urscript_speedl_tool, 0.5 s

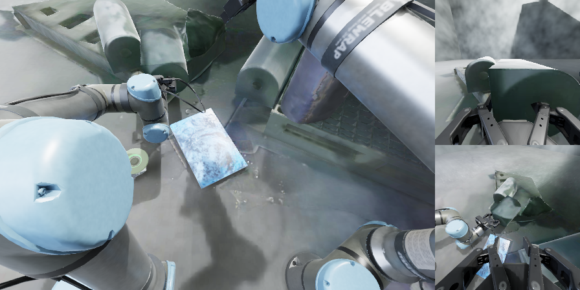R 43 255 510, -50 75 43, 66 0 75, 58. L -230 547 619, -17 13 98, 98 0 18, 83. Camera 745, 2 87 49, 100 -2 0

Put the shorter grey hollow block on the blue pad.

speedl(in_tool([0.000, 0.000, 0.000, 0.00, 0.00, 0.00]), a=5) # right
rq_move(86) # right
speedl(in_tool([-0.022, 0.013, -0.005, 0.00, 0.00, 0.00]), a=5) # left
rq_move(17) # left
